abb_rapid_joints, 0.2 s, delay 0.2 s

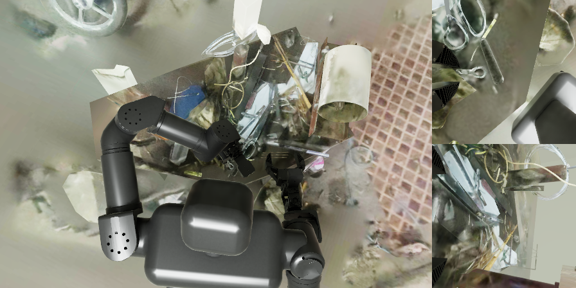R joints 45 -10 -6 -147 -10 25 4, 363 -235 103, 95 13 -30, 13 -99 0, 94. L joints -107 14 -117 -119 26 44 -53, 326 -25 62, 0 0 -100, -61 79 0, 18. Camera 5 3 1254, 30 2 -95, 8 -100 1
T_ROB_R: MoveAbsJ [44.9,-9.9,-5.6,-146.7,-10.1,25.0,3.9], vmax, fine, tool0;
T_ROB_R: g_MoveTo 94.3;
T_ROB_L: MoveAbsJ [-106.6,13.9,-117.3,-119.1,26.2,43.8,-52.6], vmax, fine, tool0;
T_ROB_L: g_MoveTo 17.9;

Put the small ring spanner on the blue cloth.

T_ROB_R: g_MoveTo 94.4;
T_ROB_L: MoveAbsJ [-103.5,11.8,-119.7,-115.2,23.8,41.3,-51.1], vmax, fine, tool0;
T_ROB_L: g_MoveTo 18.3;
